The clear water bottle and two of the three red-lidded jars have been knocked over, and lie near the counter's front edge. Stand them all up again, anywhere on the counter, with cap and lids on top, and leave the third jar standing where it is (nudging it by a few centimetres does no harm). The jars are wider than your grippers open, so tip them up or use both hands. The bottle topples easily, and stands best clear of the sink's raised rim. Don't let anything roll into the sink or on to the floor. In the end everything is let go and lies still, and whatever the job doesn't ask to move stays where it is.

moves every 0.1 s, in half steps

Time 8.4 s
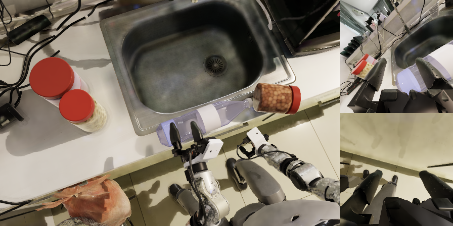C576 R587785291475585547585496553078e605703253 L514675289476513596578561512065e519691211

L551510507482512515500
L554516507482512515500
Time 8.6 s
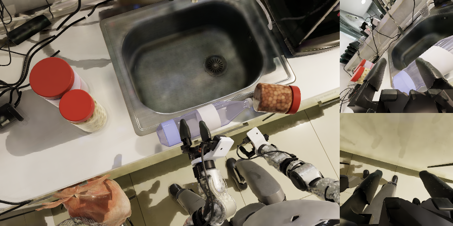C576 R587785291475585547585496553078e605703253 L519675290480516597576565505065e518690214

L559514510481514517500
L551512507482512515500
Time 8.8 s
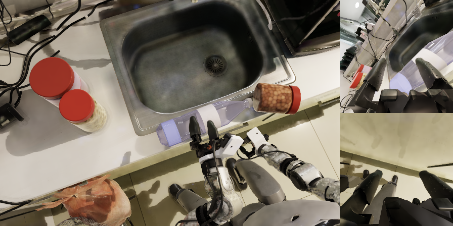C576 R587785291475585547585496553078e605703253 L527676292486521597571570495065e517687218

L551514507481512517500
L559516510479514516500
